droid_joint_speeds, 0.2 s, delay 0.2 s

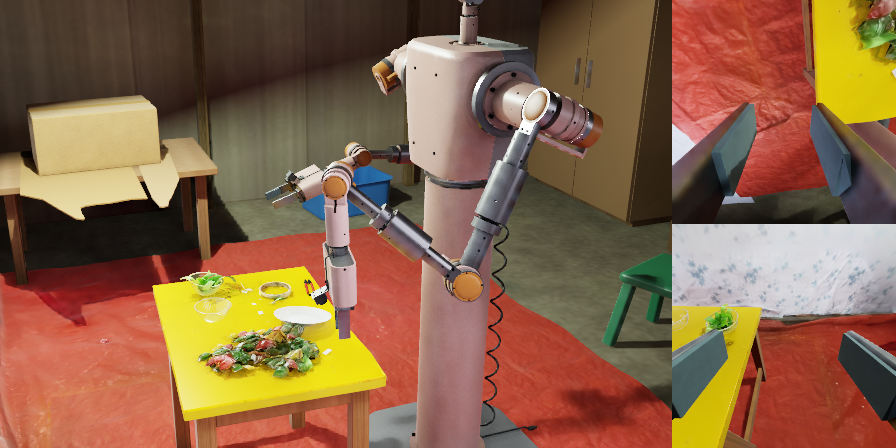R joints 60 -74 -79 -122 20 24 0, 373 -417 177, 94 -1 -34, -1 -100 -1, 78. L joints -115 -88 111 -107 -13 132 -15, 451 367 164, -4 3 -100, -20 -98 -2, 36. Camera 938 1682 893, -32 -88 -34, -94 34 0

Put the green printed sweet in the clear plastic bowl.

[0.00, 0.00, 0.00, 0.00, 0.00, 0.00, 0.00, 0.00, -0.29, -0.22, 0.73, 0.64, -0.26, -0.29, 0.38, 0.56]
